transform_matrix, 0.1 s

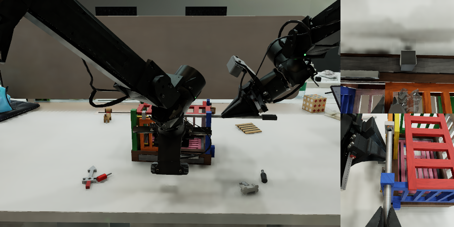R 393 -115 131, 12 79 -60, 99 -11 7, 8. L 399 6 56, 70 -8 -71, 11 99 -1, 8. Camera -228 17 343, 95 0 -32, 0 -100 0
right matrix: 0.012 0.992 0.125 0.393 0.600 -0.107 0.793 -0.115 0.800 0.065 -0.596 0.131; gripper: 0.008
left matrix: -0.708 0.109 0.698 0.399 0.070 0.994 -0.084 0.006 -0.703 -0.011 -0.711 0.056; gripper: 0.008

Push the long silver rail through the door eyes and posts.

right matrix: 0.038 0.994 0.106 0.394 0.593 -0.108 0.798 -0.107 0.804 0.032 -0.594 0.132; gripper: 0.000
left matrix: -0.708 0.109 0.697 0.397 0.072 0.994 -0.082 0.005 -0.702 -0.008 -0.712 0.056; gripper: 0.000
